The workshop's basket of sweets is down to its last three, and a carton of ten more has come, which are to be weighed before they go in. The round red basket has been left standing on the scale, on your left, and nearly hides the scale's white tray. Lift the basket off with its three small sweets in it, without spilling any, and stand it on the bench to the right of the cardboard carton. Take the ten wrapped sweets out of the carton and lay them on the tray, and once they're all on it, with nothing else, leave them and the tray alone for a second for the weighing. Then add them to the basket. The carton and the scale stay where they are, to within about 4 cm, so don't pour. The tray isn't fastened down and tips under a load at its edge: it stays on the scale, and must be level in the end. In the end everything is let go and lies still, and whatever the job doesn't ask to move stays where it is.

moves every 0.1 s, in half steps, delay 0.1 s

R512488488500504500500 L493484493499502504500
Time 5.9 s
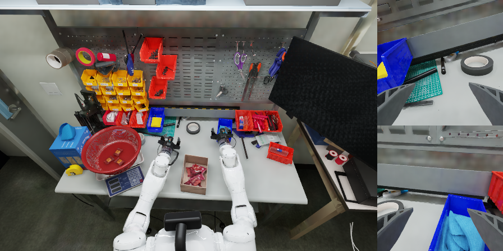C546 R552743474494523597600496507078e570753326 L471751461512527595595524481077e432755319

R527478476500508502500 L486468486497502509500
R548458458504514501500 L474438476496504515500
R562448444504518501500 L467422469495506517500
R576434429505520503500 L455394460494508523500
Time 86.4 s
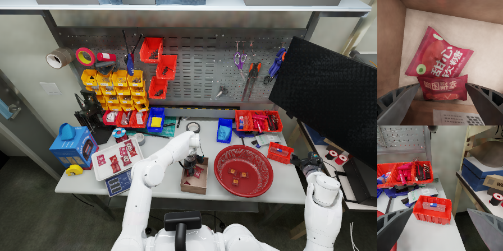C546 R651711395523547585597500474078e613717266 L502767401500600497500497400065e458667344

L507372491510498496490
L500358490514496496490
L448384502514490500490e443430456
L395418514511482504490e426448465
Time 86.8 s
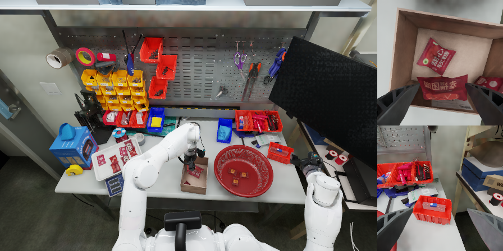C546 R651711395523547585597500474078e613717266 L499744399501600504504504400065e452654337

L364458523507478507490
L356478527506476509490
L350488527502476512490
L350488527502476512490
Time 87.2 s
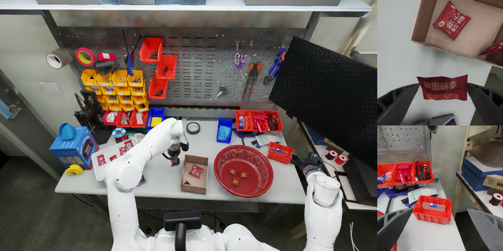C546 R651711395523547585597500474078e613717266 L471738403494600506519507402065e439649333

L353488529504476510490
L351486529504474510490
L351486529502474510490
L351488529502476510490
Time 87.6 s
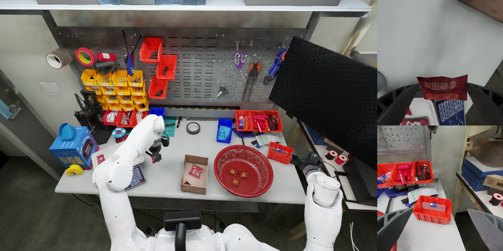C546 R651711395523547585597500474078e613717266 L442736409486599506535510407065e432650332

L355500529502476510490
L360508526500476510490
L405540517499484506490
L445570511501492504490
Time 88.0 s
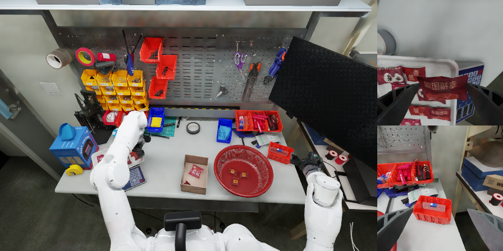C546 R651711395523547585597500474078e613717266 L416739414479598504547514413065e427655335

L480568501
L495552497
L502522500
L502506500
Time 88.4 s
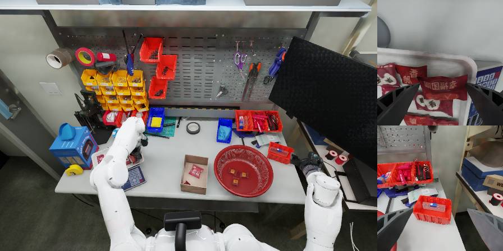C546 R651711395523547585597500474078e613717266 L414750414478598503548513413065e425659337

L500496502
L500496502
L500496502
L500496502
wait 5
L500500500500500500514
L500500500500500500514
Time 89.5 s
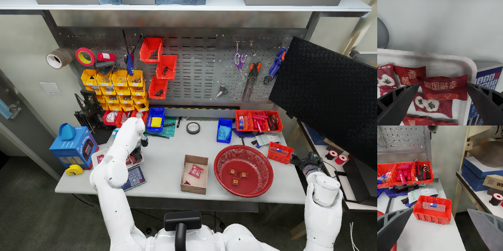C546 R651711395523547585597500474078e613717266 L414750414478598503548513413065e425659337

L502480500500500500511
L504458499
L517430495498506500500
L533414489496514499500
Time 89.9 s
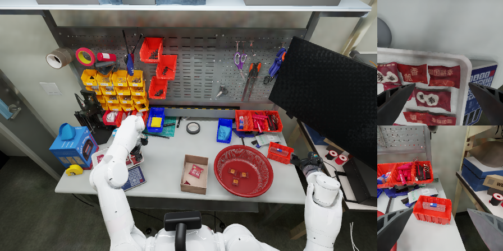C546 R651711395523547585597500474078e613717266 L416743413480598502547511413076e426657336

L576440470489534492500
L610472452480550487500
L632502437475558484500
L634512437479560483500e527480492
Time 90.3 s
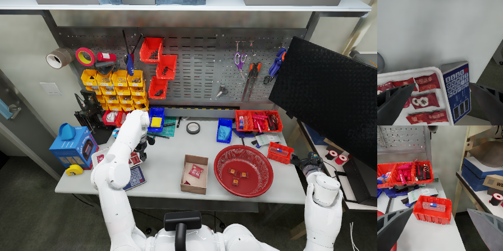C546 R651711395523547585597500474078e613717266 L435735405488599495518498402076e431652333

L633516433481562481500e525484492
L631516433480562479500
L631518433482562476500
L633520433484562476500
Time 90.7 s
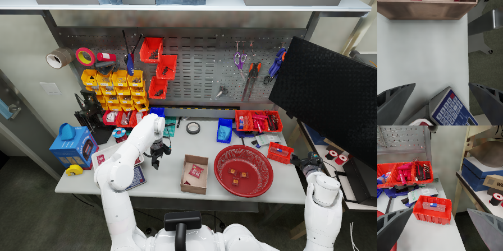C546 R651711395523547585597500474078e613717266 L462738392499599485473486405076e435650333

L631520433486560474500
L629520433488558474500
L610518442490550475500
L595516449493542479500
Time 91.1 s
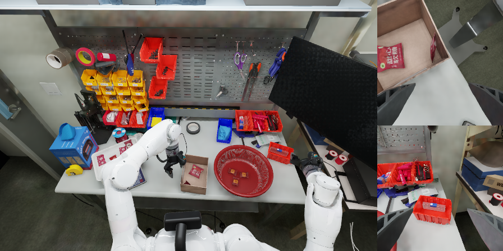C546 R651711395523547585597500474078e613717266 L487741379510596476436487425076e438652335

L565512465496530485500e525504506
L548510472496522488500e525500502
L519508489497510496500
L503504495
